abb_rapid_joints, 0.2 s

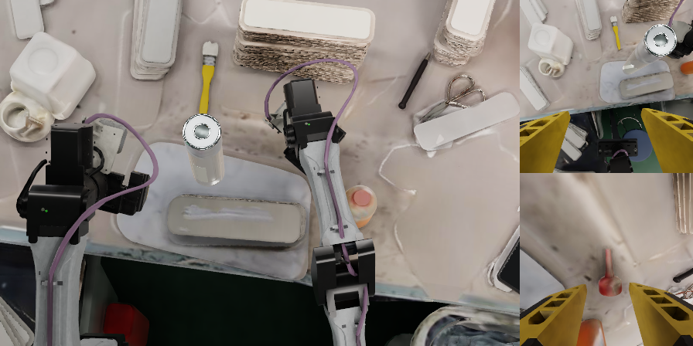R joints 25 148 139 -70 13 -39, 505 -32 45, 27 -12 -96, 85 -44 29, 55. L joints 14 77 97 -82 5 12, 277 281 297, 47 2 -88, 2 -100 -2, 94. Camera -16 -40 1476, 29 7 -95, 26 -96 1
T_ROB_R: MoveAbsJ [25.1,147.9,139.0,-69.7,12.6,-39.2], vmax, fine, tool0;
T_ROB_R: g_MoveTo 55.0;
T_ROB_L: MoveAbsJ [13.5,77.4,96.9,-82.3,5.0,11.6], vmax, fine, tool0;
T_ROB_L: g_MoveTo 94.4;

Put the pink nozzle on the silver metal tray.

T_ROB_R: MoveAbsJ [24.2,152.4,141.1,-70.1,14.4,-39.8], vmax, fine, tool0;
T_ROB_R: g_MoveTo 54.5;
